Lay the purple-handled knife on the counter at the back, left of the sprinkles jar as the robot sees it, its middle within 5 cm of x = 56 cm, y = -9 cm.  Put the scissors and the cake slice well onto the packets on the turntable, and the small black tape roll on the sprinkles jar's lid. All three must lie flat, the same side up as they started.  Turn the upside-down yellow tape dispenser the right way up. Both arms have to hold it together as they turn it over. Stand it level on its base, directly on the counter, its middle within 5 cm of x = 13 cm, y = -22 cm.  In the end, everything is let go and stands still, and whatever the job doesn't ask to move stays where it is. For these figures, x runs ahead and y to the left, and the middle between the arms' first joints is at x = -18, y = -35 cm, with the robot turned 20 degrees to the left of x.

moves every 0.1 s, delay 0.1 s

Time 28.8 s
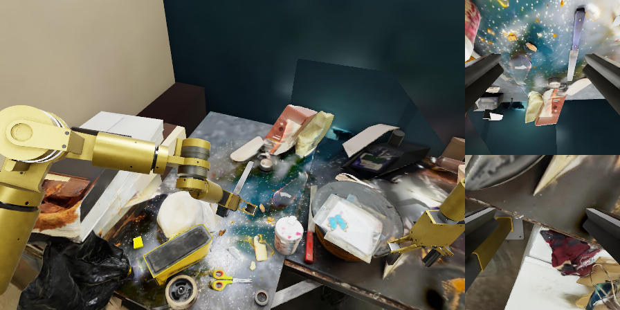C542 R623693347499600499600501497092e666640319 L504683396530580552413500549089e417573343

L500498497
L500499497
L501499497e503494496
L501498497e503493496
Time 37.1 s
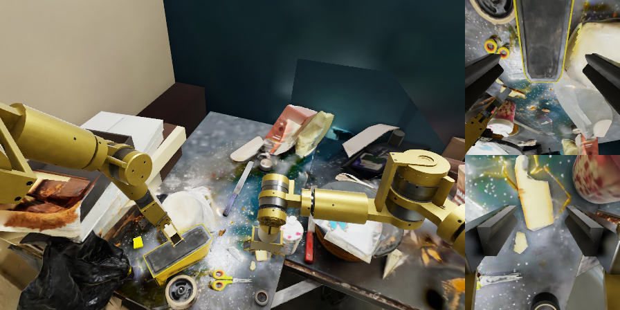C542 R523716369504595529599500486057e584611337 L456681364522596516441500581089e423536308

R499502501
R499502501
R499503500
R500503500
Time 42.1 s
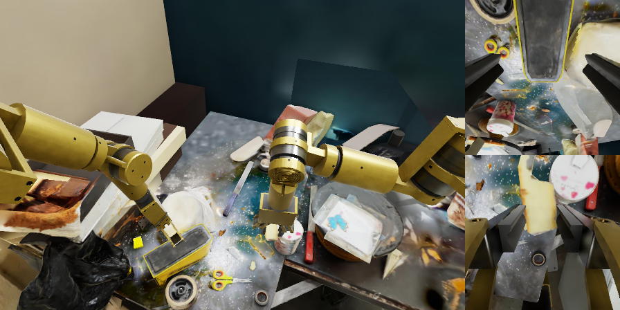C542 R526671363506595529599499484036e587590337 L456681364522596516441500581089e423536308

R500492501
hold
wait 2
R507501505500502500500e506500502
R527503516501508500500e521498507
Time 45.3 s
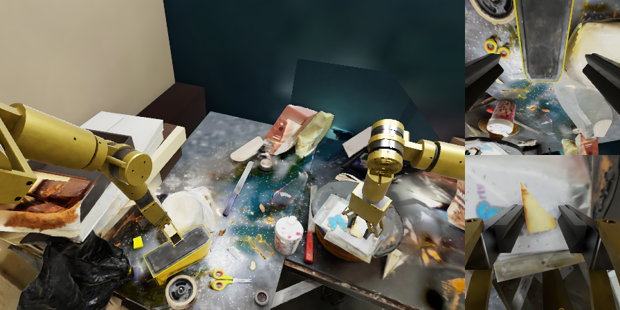C542 R597686372523595520568499427052e639589339 L456681364522596516441500581089e423536308

hold
hold
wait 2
R498494500
R495489499
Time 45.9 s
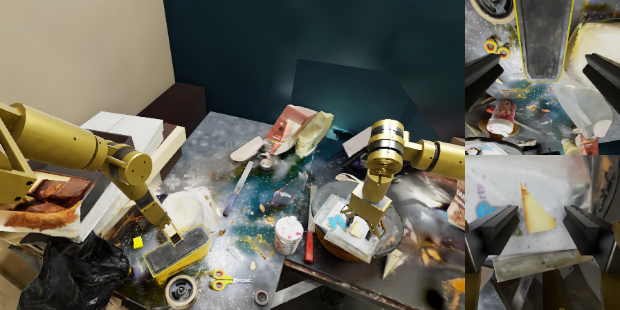C542 R597686372523595520568499426053e639589339 L456681364522596516441500581089e423536308

R489479499
R484472498
R481469499501499500529
R479469499501499500529
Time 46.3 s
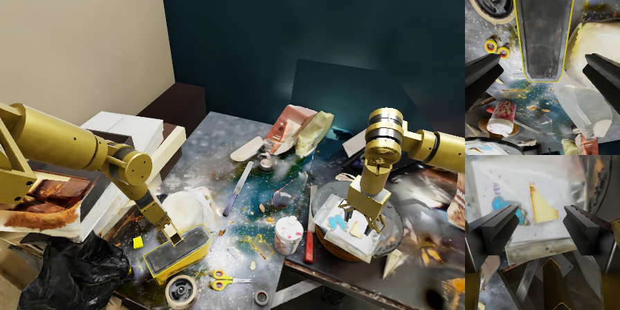C542 R592677372523595520568499426058e635585339 L456681364522596516441500581089e423536308

R477469498500500501518
R476469497
R475469498
R473469497
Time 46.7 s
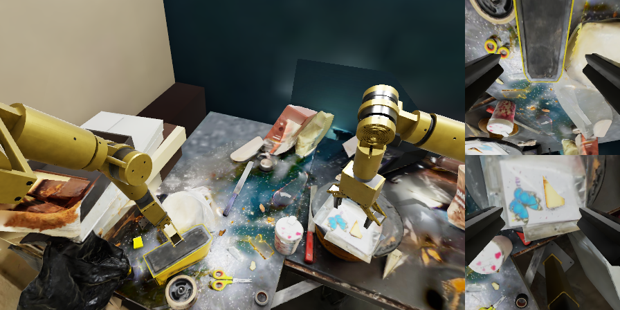C542 R582663371523595520567499426081e624577338 L456681364522596516441500581089e423536308

R470469496
R469470496
R481483498
R494495499
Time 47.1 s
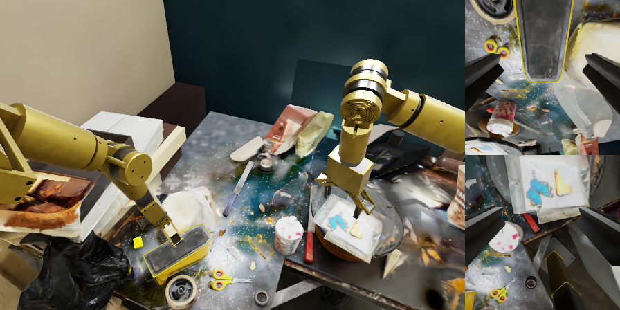C542 R571652370522595520568500427081e615572337 L456681364522596516441500581089e423536308

hold
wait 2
R498501501500499500500e498501500
R494504502500496500500e495503501
R487507503499493500500e492507502
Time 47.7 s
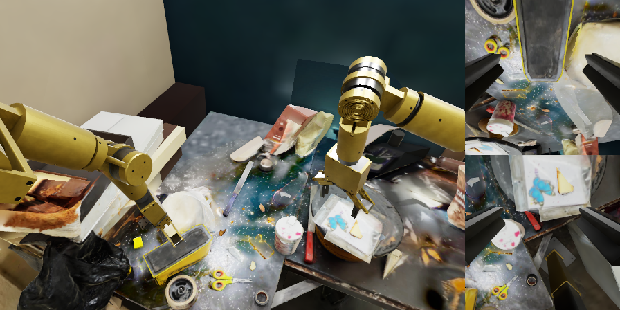C542 R570652370522595521570500428081e613572337 L456681364522596516441500581089e423536308

R480510505499491500500e487511503
R474514505499488500500e484514504
R469518504498484500500e482517504
R465521504497483500500e480521504
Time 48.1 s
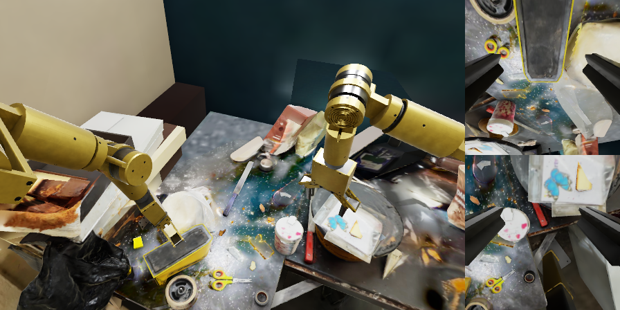C542 R560657373518596523582498443081e607578338 L456681364522596516441500581089e423536308

R461524503497481500500e478524504
R457527501497479501500e476526503
R455529498497478501500e475529501
R454531495497478500500e473531499
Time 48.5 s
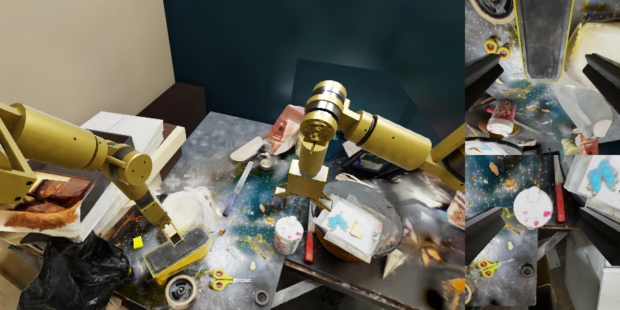C542 R542668375509597524596498472081e597588340 L456681364522596516441500581089e423536308

R453534492497477500500e472532497
R453535489497477500500e473533495
R455536487497477500500e473534492
R456537483496476500500e474534490
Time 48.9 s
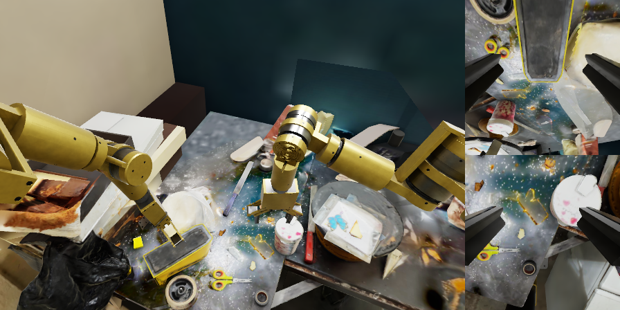C542 R522681373501597523600497509081e586601338 L456681364522596516441500581089e423536308

R459537480496477500500e474533488
R461537476496478500500e475532486
R464536475497478499500e476530484
R468535473497479499500e477528483
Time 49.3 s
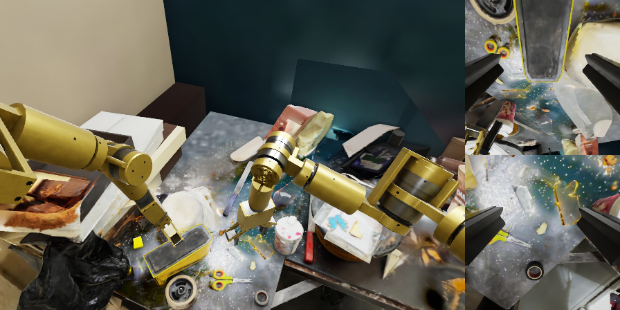C542 R506696367494598518590497544081e576614333 L456681364522596516441500581089e423536308

R471533471496480500500e480526482
R474532472496482499500e482523482
R478530473497484499500e483520482
R480525472497485500500e487519484
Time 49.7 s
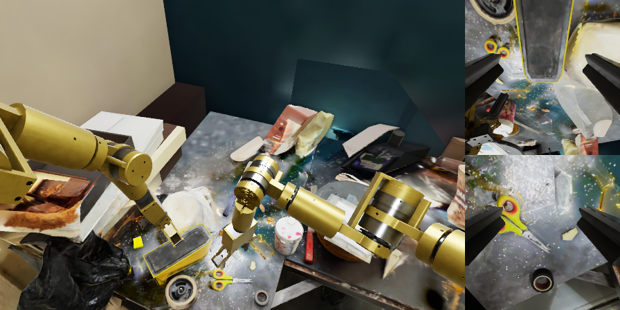C542 R495709357491599512573498568081e568624326 L456681364522596516441500581089e423536308

R484522475498486500500e489516485
R487520477498489500500e490513487
R491516482498491499500e491509489
R493511486498494499500e493506491
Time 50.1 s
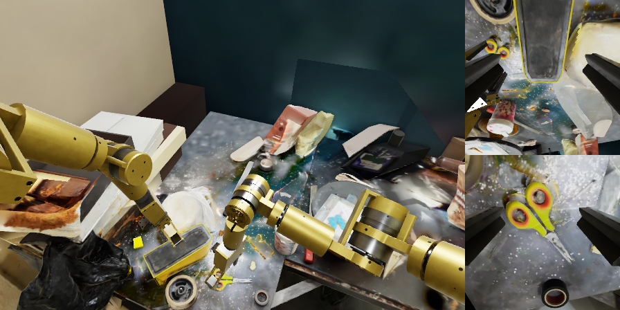C542 R489717348490599508560499580081e564629321 L456681364522596516441500581089e423536308

R495506491499497500500e497504495
R498502495e501503499
hold
hold
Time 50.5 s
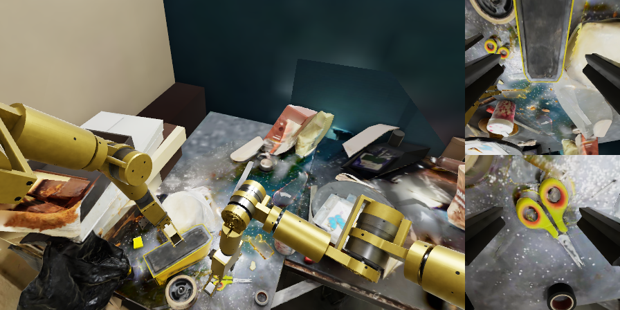C542 R488719346490599507558500582081e563630319 L456681364522596516441500581089e423536308

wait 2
R500501501
R500502501
R500502500
R499503500500499500500
R499503500
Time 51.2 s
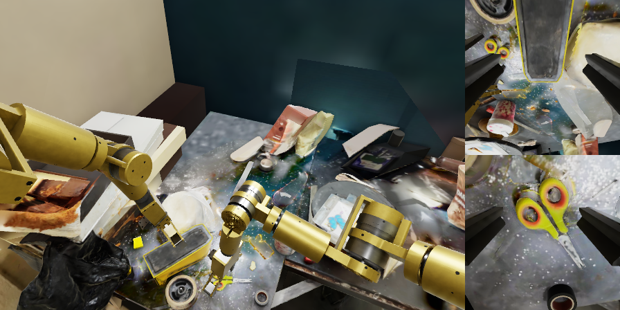C542 R488720346489599507557500582081e563631319 L456681364522596516441500581089e423536308

R500502500
R500502500
hold
R499502500
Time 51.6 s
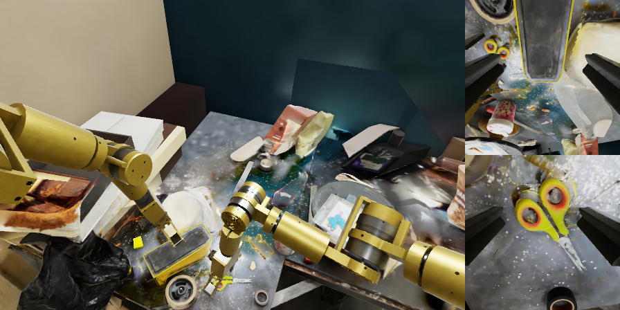C542 R488720346489599507557500582081e562631319 L456681364522596516441500581089e423536308

R499502500500499500500
R500502500
R500502500
R500503500
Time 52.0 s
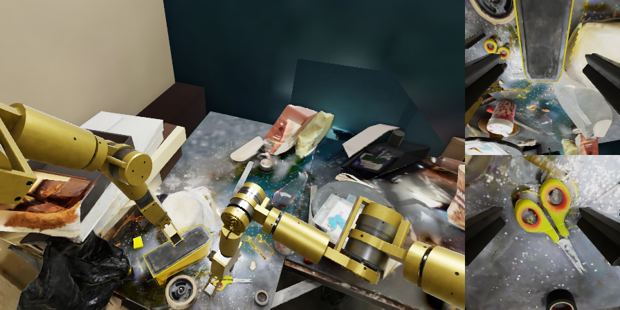C542 R487721346489599507556500583081e562631318 L456681364522596516441500581089e423536308

R500503500
R500502500
hold
R500502500
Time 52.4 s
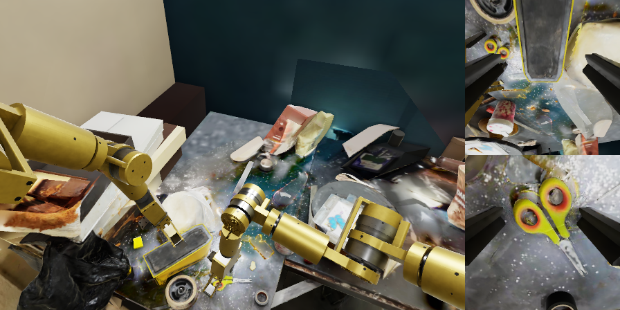C542 R487722347489599507556500583081e562631318 L456681364522596516441500581089e423536308

R500502500
R500502499
R500503500
R500503500
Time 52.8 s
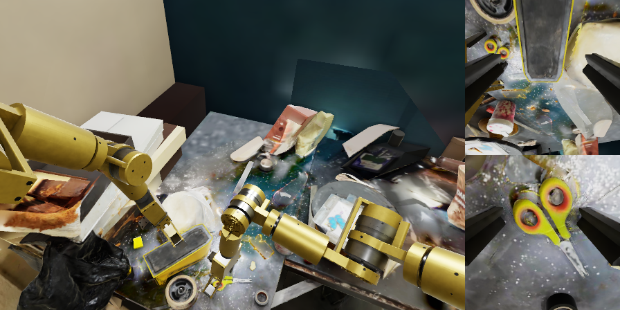C542 R487723347489599507557500582082e562631318 L456681364522596516441500581089e423536308

R500500500
R500500500
R500500500
R501498500
R500499500
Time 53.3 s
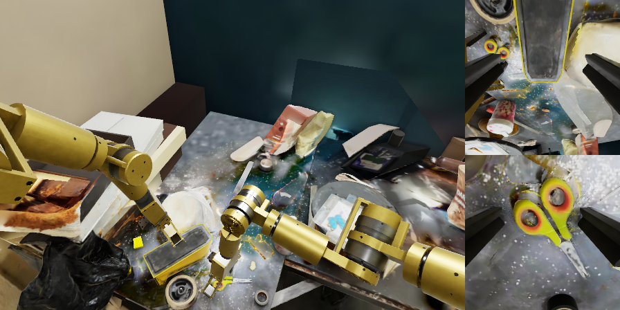C542 R487723346489599507556500583083e562631318 L456681364522596516441500581089e423536308

R500496500500500500495
R500492500500500500495
R500495501500500500471
R500498501500500500474
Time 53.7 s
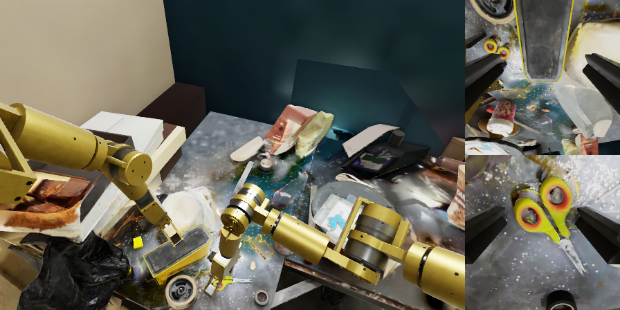C542 R487721346490599507556500583068e562631318 L456681364522596516441500581089e423536308

R500499500500500500484
R500500500500500500491
R500500500500500500491
R500500500500500500491
R503492501
R505484501
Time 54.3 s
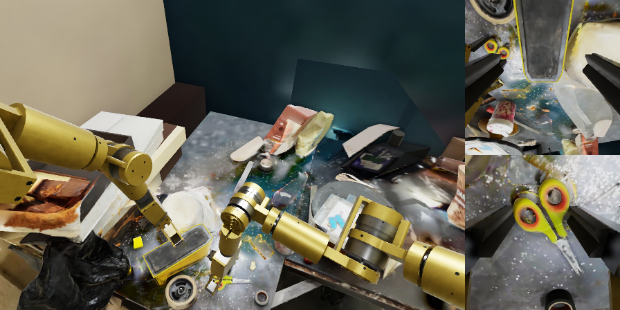C542 R488720346490599507556500583062e563630319 L456681364522596516441500581089e423536308

R509471502
R512460503
R514457506
R516456506
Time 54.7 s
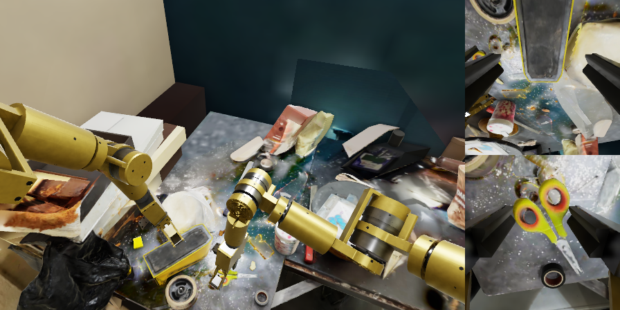C542 R493705346490599506556500583062e566627323 L456681364522596516441500581089e423536308

R518457507
R519457507
R520456506e515477516
R521456506e515475516
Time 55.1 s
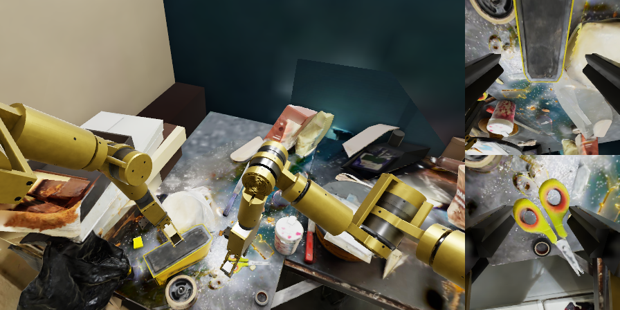C542 R500689347490599506556501583062e571622328 L456681364522596516441500581089e423536308

R524456509
R524456507
R513475506
R502493504
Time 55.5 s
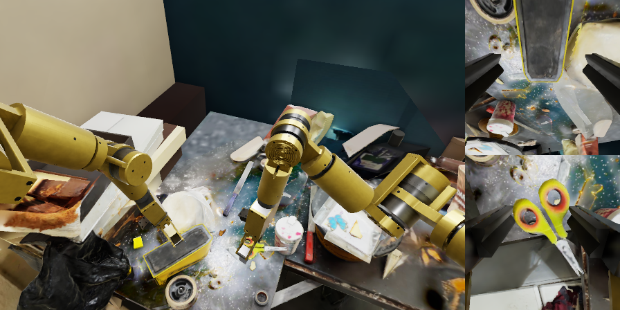C542 R510671349490599507556500583062e576613333 L456681364522596516441500581089e423536308

hold
hold
R502499504500503500490e501501501
R506498515500511501490e504502502
R512498528500521502490e507505504
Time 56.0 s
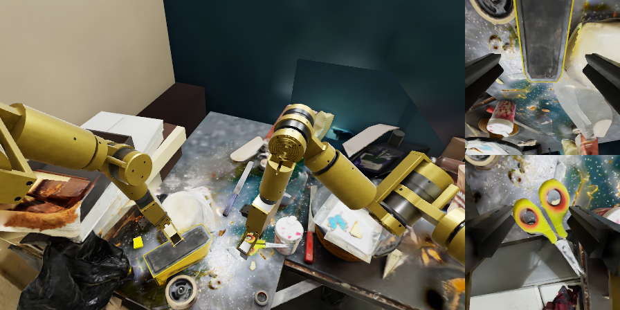C542 R510671350489599508560500580062e577612334 L456681364522596516441500581089e423536308

R521499540500530503490e511507505
R531499549500537503490e514508507
R543500554499543503490e515509507
R553503554498548503490e517510508
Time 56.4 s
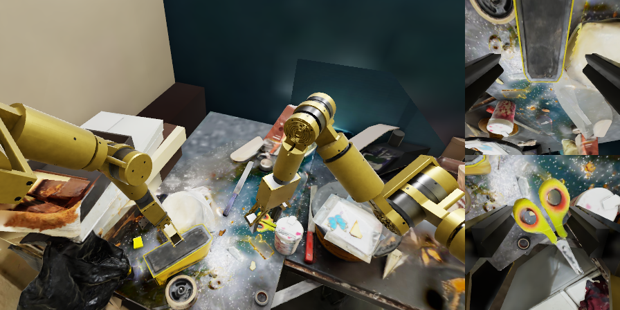C542 R524670372492599514595503532062e582615336 L456681364522596516441500581089e423536308

R563507551497551502490e519510508
R572509546497553501490e520510508
R576511537497553501490e521511507
R577513527497551500490e521511506
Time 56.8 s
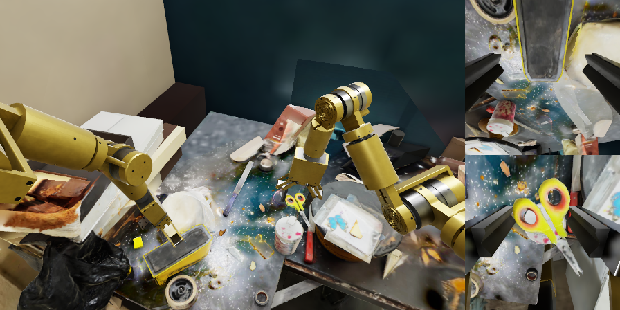C542 R554673391502599514588505453062e590619339 L456681364522596516441500581089e423536308

R574514517497546499490e519510505
R567512509497541498490e517508504
R556511503498534498490e515506504
R541508500498524499490e512505502
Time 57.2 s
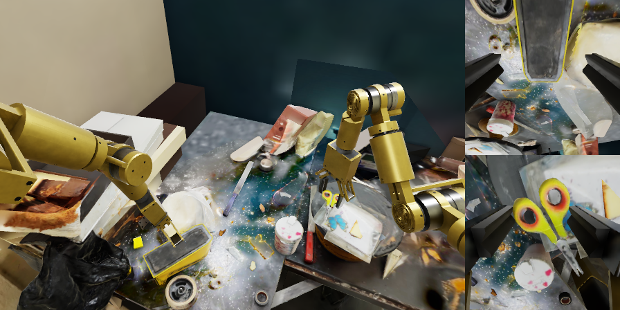C542 R583678395511599506543501410062e596622341 L456681364522596516441500581089e423536308

R525505500499514499490e507502501
R509502500500505499490e502501500
hold
hold
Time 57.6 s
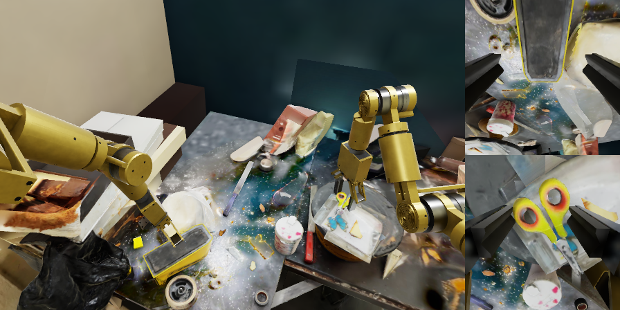C542 R590679395513599503531499405062e599623341 L456681364522596516441500581089e423536308

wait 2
R500505500
R500510499
R500512499
R500512500
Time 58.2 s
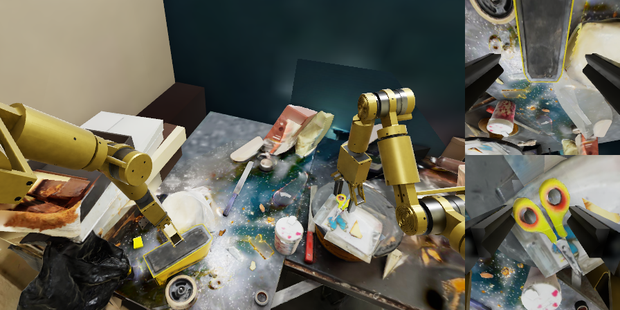C542 R590682395513599503531499405062e599625341 L456681364522596516441500581089e423536308

R500512500
R500512499
R500510499
R500508499
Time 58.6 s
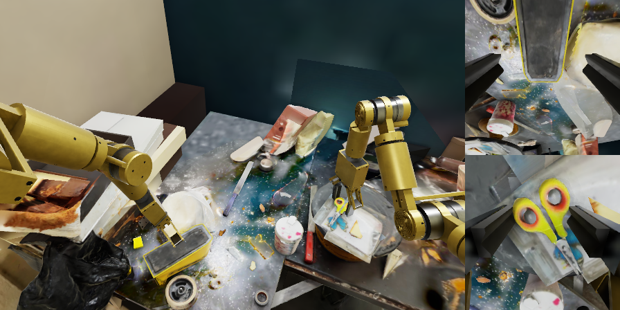C542 R590687395513599503531499405062e599629340 L456681364522596516441500581089e423536308

R500506500
R500505500
R500503500
hold
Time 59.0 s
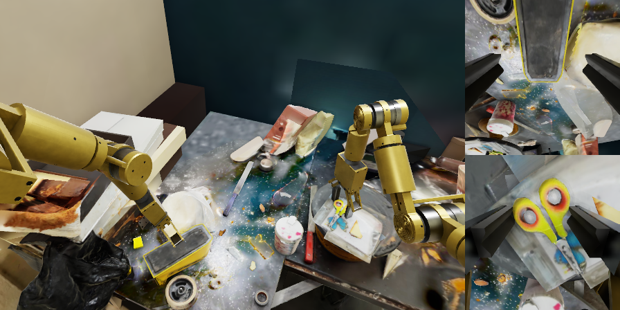C542 R590689395513599503531499405062e599630340 L456681364522596516441500581089e423536308

R500500500500500501519
R500500500500500501519
R500501500500500500515
hold
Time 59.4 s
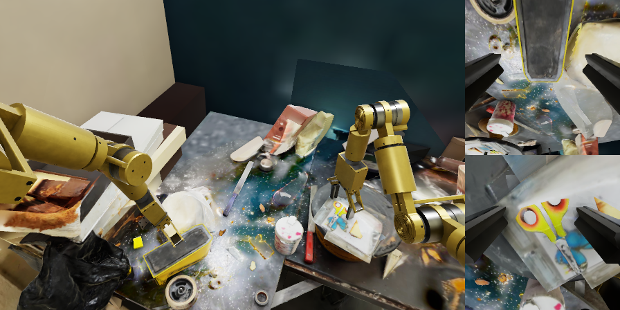C542 R590689395512599503531499405079e599630340 L456681364522596516441500581089e423536308

hold
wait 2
R498494499
R495488498
R489478497
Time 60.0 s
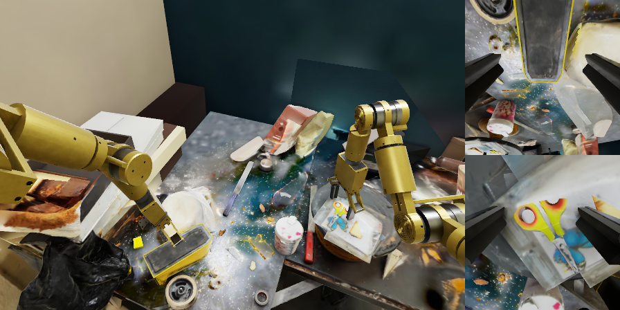C542 R589687394512599503531499405079e598628340 L456681364522596516441500581089e423536308

R484471496
R479468496500500500512
R477468494500500500512
R474467493501499500508
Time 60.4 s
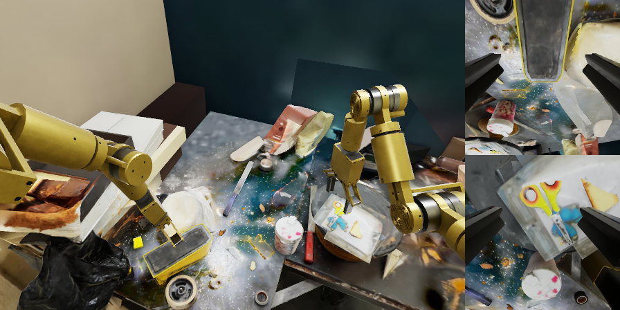C542 R581675392513599502531498405089e593620341 L456681364522596516441500581089e423536308

R473467493
R483480496
R494493499
hold
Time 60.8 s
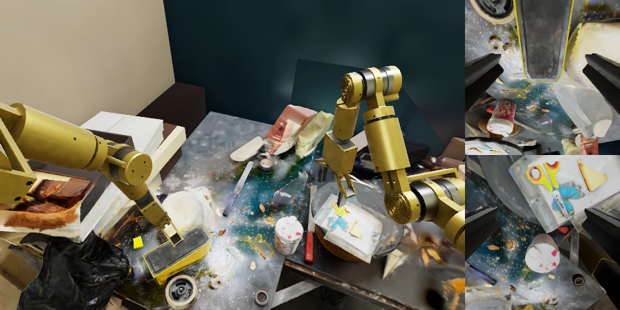C542 R574666390512599503532499405090e588612340 L456681364522596516441500581089e423536308

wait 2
R499500502500499500500e500500500
R494499508503495500500e501500500
R487497514506489500500e501503500
R481496519509484499500e501503499
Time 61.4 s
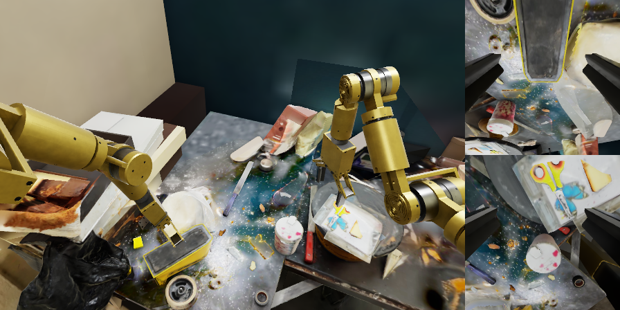C542 R572666393512599509539503408090e588613340 L456681364522596516441500581089e423536308

R473494521511479498500e501504499
R465494520512474497500e502503499
R456495516512471496500e502503499
R450498510512467495500e503503499
